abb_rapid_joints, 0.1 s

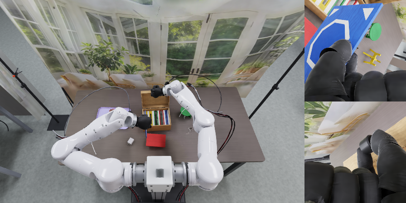R joints -9 -79 0 -37 -114 -21 -49, 678 11 277, 54 3 -84, 4 -100 0, 13, tips 16 -130 191, 16 -157 188, -2 -123 118, 10 -123 107, 24 -120 99. L joints 18 -23 -23 -129 69 -52 -1, 357 78 351, 41 4 -91, 6 -100 -2, 1, tips -9 134 190, -14 145 187, -28 122 116, -12 121 111, 6 120 103. Camera -180 16 1365, 57 1 -82, -1 -100 -2
T_ROB_R: MoveAbsJ [-9.2,-79.1,-0.1,-37.3,-114.1,-21.2,-48.8], vmax, fine, tool0;
T_ROB_R: g_MoveTo 13.2;
T_ROB_R: Set_thumb [16.3,-130.1,191.1];
T_ROB_R: Set_index [15.7,-157.2,187.6];
T_ROB_R: Set_middle [-2.5,-122.7,118.3];
T_ROB_R: Set_ring [10.0,-123.2,107.3];
T_ROB_R: Set_little [23.6,-120.4,99.1];
T_ROB_L: MoveAbsJ [18.1,-23.1,-22.9,-129.4,69.4,-52.4,-1.4], vmax, fine, tool0;
T_ROB_L: g_MoveTo 0.9;
T_ROB_L: Set_thumb [-9.4,134.4,189.6];
T_ROB_L: Set_index [-14.4,145.1,187.1];
T_ROB_L: Set_middle [-27.5,122.3,116.4];
T_ROB_L: Set_ring [-11.9,120.5,111.2];
T_ROB_L: Set_little [6.1,119.6,103.5];

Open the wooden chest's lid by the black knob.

T_ROB_R: MoveAbsJ [-9.1,-79.7,-0.4,-36.2,-114.5,-20.8,-49.6], vmax, fine, tool0;
T_ROB_R: g_MoveTo 39.3;
T_ROB_R: Set_thumb [12.8,-125.9,193.7];
T_ROB_R: Set_index [14.2,-160.6,189.7];
T_ROB_L: g_MoveTo 0.0;
T_ROB_L: Set_thumb [-9.6,134.6,189.6];
T_ROB_L: Set_index [-14.4,145.2,187.2];
